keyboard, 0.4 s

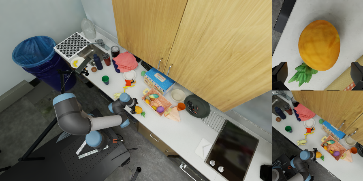R 6 1169 406, 33 94 2, 19 -8 98, 85. Camera 1272, 0 89 46, 100 0 0

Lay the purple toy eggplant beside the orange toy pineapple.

> r2
